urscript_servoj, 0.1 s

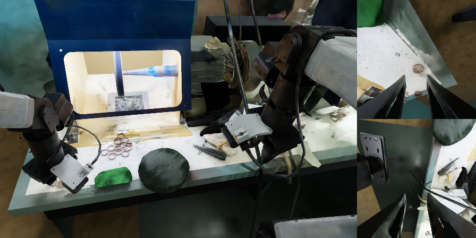R joints -1 71 69 -88 1 -101, 180 -256 191, 0 -1 -100, 99 17 -1, 44. L joints -10 93 50 -42 -7 114, 270 223 31, 9 10 -99, -83 56 -2, 41. Camera -84 3 549, 72 -18 -67, -16 -98 9
servoj([-0.0244, 1.2359, 1.1999, -1.5376, 0.0093, -1.7669]) # right
rq_move(142) # right
servoj([-0.1772, 1.6270, 0.8680, -0.7400, -0.1206, 1.9920]) # left
rq_move(149) # left

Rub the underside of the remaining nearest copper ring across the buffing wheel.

rq_move(140) # right
servoj([-0.1851, 1.6651, 0.8423, -0.7161, -0.1241, 1.9753]) # left
rq_move(146) # left
